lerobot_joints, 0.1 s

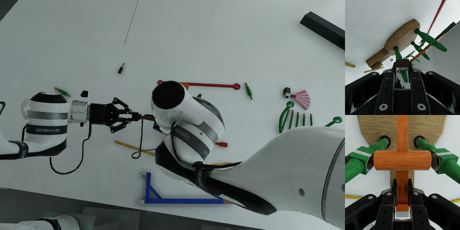R joints 37 11 12 -121 -15 135 65, 393 36 92, 13 -2 -99, -7 -100 1, 17. L joints 1 -2 -8 -152 -94 118 9, 438 191 104, 25 -89 -39, 79 -5 61, 22. Camera 140 8 756, 45 5 -89, 14 -99 1
{"right_j1.pos": 37.4, "right_j2.pos": 10.8, "right_j3.pos": 12.1, "right_j4.pos": -120.5, "right_j5.pos": -14.5, "right_j6.pos": 135.3, "right_j7.pos": 64.6, "right_grip.pos": 19, "left_j1.pos": 1.4, "left_j2.pos": -1.8, "left_j3.pos": -7.9, "left_j4.pos": -151.6, "left_j5.pos": -93.9, "left_j6.pos": 117.8, "left_j7.pos": 9.5, "left_grip.pos": 25}

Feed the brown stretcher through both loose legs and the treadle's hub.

{"right_j1.pos": 37.4, "right_j2.pos": 10.8, "right_j3.pos": 12.1, "right_j4.pos": -120.5, "right_j5.pos": -14.5, "right_j6.pos": 135.3, "right_j7.pos": 64.6, "right_grip.pos": 0, "left_j1.pos": 0.5, "left_j2.pos": -1.8, "left_j3.pos": -8.8, "left_j4.pos": -151.4, "left_j5.pos": -95.2, "left_j6.pos": 118.9, "left_j7.pos": 9.8, "left_grip.pos": 0}
